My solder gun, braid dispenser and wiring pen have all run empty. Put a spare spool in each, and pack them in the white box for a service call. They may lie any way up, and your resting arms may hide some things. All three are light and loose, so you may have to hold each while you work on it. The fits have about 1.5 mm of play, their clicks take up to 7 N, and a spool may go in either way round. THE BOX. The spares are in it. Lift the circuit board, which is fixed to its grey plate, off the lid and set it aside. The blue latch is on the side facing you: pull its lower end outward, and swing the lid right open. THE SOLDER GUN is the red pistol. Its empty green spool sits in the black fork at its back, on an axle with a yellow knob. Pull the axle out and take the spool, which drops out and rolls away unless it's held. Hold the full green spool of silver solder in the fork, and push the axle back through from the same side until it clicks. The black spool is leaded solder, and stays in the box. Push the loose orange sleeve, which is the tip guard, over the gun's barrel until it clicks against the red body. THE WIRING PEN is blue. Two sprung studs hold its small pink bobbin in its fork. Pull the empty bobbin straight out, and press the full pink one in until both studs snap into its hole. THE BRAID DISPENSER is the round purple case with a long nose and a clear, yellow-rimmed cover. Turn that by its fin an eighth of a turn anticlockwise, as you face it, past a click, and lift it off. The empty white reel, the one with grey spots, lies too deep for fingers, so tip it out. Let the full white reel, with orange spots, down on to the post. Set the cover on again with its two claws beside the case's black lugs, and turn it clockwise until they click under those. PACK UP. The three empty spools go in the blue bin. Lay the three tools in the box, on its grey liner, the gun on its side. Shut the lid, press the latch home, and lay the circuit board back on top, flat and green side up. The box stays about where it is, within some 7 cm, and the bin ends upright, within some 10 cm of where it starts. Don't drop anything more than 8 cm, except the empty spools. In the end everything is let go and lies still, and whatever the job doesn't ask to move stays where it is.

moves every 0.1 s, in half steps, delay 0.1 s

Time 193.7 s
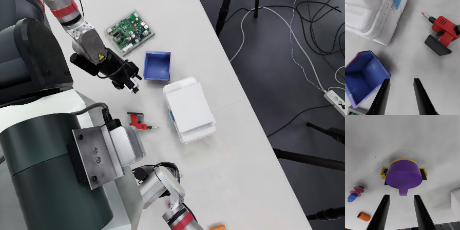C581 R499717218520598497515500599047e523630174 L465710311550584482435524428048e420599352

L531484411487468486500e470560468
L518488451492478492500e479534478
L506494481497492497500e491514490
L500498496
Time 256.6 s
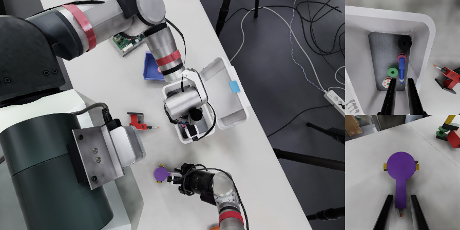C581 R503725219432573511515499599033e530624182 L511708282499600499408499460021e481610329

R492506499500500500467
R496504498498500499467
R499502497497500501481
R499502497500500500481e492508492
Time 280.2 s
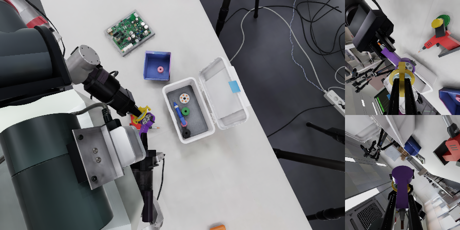C581 R472682262500502600425566498020e496639156 L472679279562563453471574561008e395598341

L514472478506528474493e507502505
L513472475512532472493e508504506
L506472470513536469493e508504506
L498474464513540469493e507504503
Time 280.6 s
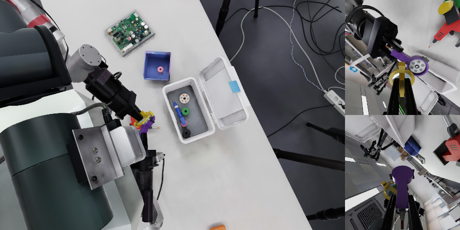C581 R472682262500502600425566498020e496639156 L475673274562554443499573569008e397598342

L489482465515544469493e509504504
L480488465517548470493e509504504
L473496471521550472493e509504504
L468504478522548473493e511504505
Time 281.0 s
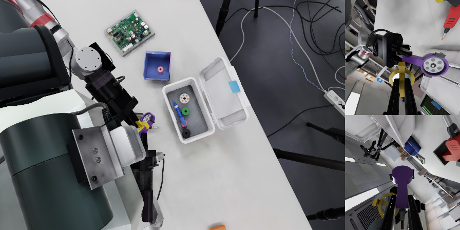C581 R472682262500502600425566498020e496639156 L471669266552548429539560570008e399599343

L463516484525548476493e510504507
L457526493526550479493e512504507
L459532504528548479493e512504507
L461538514531544483493e510502507
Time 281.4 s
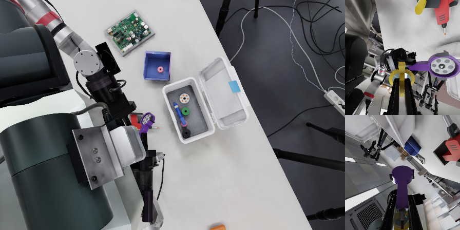C581 R472682262500502600425566498020e496639156 L462673263531555423575535556008e401600345

L465540522532542485493e511502505
L470540529530538486493e511502505
L479540534529532488493e509502504
L484540537528528490493e509502504
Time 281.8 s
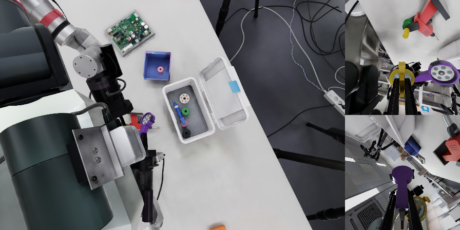C581 R472682262500502600425566498020e496639156 L455681269516569429591517537008e403600346

L489534537525524493493e507502503
L490526533521518496493e506502502
L495520526515512495493e504500502
L500512515510506496493e502500501
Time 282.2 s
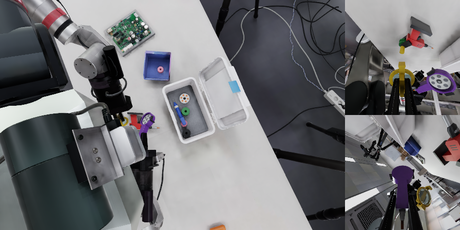C581 R472682262500502600425566498020e496639156 L453686274510577437596508525008e404600346

L501508509505502498493e502500501
hold
L500502504
L502502505
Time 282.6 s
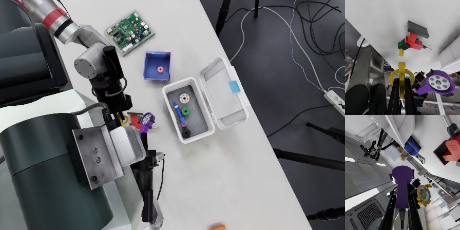C581 R472682262500502600425566498020e496639156 L453687275510578439597507524008e404600346

L501502503
hold
hold
L499510508504502500493e501504498
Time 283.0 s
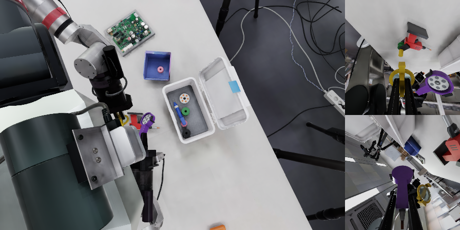C581 R472682262500502600425566498020e496639156 L453687276510579439597506525008e404600346

L497532527514512497493e502514496
L496560550529524493493e505526493
L498578575539532490493e508532491
L501586594546536493493e511538489
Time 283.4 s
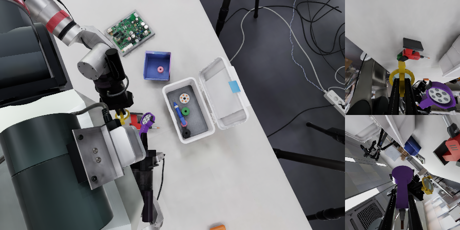C581 R472682262500502600425566498020e496639156 L452699286505589454600499509008e405605345

L507584607551536493493e514540487
L511572607550534495493e514538487
L511556598544530499493e514534487
L511538576535522500493e513526490
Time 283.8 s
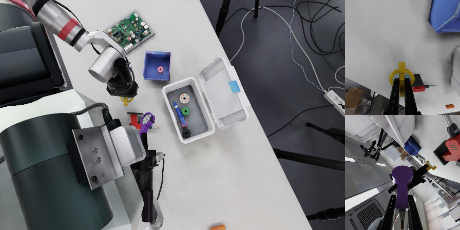C581 R472682262500502600425566498020e496639156 L453714309500599488598498482008e408611343

L508522547522512500493e509516493
L504508517508506501493e503508497
L503500503
hold
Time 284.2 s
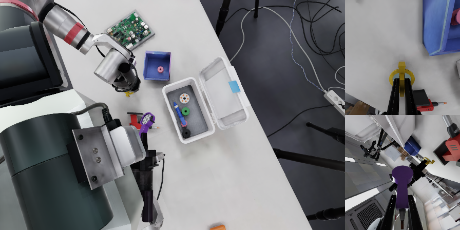C581 R472682262500502600425566498020e496639156 L453717315499600498597500477008e409614341

hold
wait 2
L504508502
L502516501
L500520500
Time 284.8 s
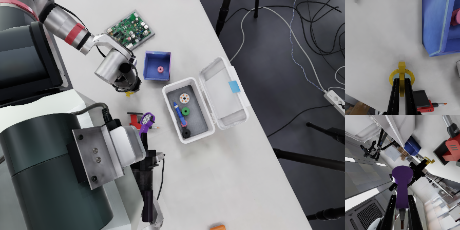C581 R472682262500502600425566498020e496639156 L454718315500600498597500477008e409615341

L499520497
L500518500501502498493
L500518500
L496516498
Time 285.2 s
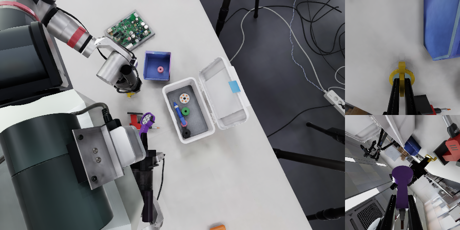C581 R472682262500502600425566498020e496639156 L454721315500600499597499476008e410617340

L499510497
L498508499
L498508499
L498506499502500501518
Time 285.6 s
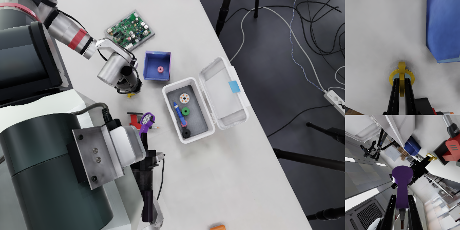C581 R472682262500502600425566498020e496639156 L454724315500600499597499476008e410619339

L501502498502500501518
L498500499500500500514
hold
hold
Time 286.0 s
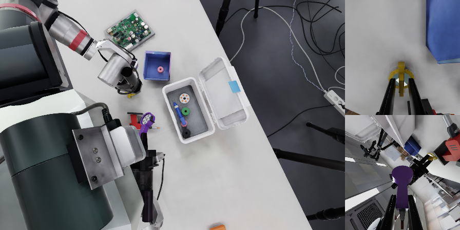C581 R472682262500502600425566498020e496639156 L454724315500600499597499476025e410619339

hold
hold
L498490499
L498480499
L500476500
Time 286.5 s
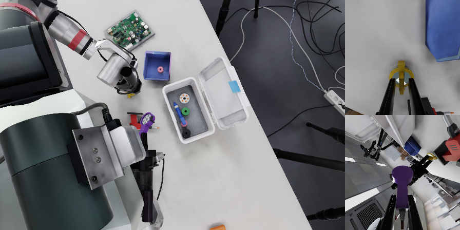C581 R472682262500502600425566498020e496639156 L454722315501600499597499475025e410618339

L499474502
L499478502500498500523
L499482502499498502523
L500482500499500502513
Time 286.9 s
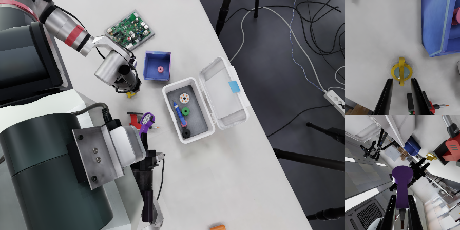C581 R472682262500502600425566498020e496639156 L454718315500600499597500476046e409615341

L504482502
L504490502
hold
hold
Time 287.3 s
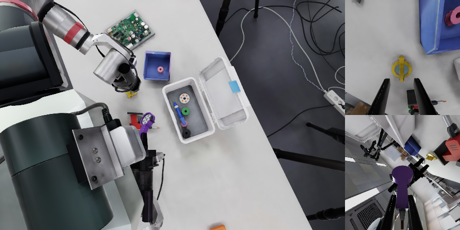C581 R472682262500502600425566498020e496639157 L454715315500600499597500475048e409614342

hold
R504496510503498503490e507502509
R515488537507494509490e525508532
R525474569512488518490e549510564
R530462593516482524490e565508588
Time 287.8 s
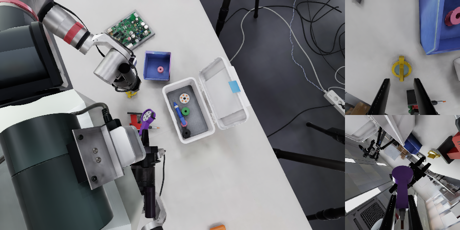C581 R474681267497499600421561498020e499640161 L454715315500600499597500476048e409614342

R528452603516478524490e570498606
R522446603514476523490e570486608
R515446593511474520490e559478601
R508454573507478514490e546476582
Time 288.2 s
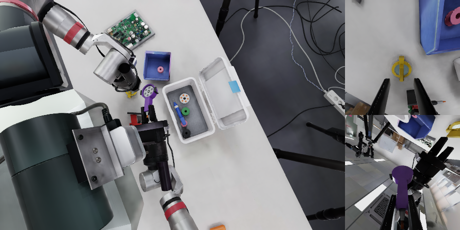C581 R479671287482488598412545490020e512639180 L454715315500600499597500476048e409614342

R504472543504488506490e528482551
R499490517e511492520
R498498504
hold
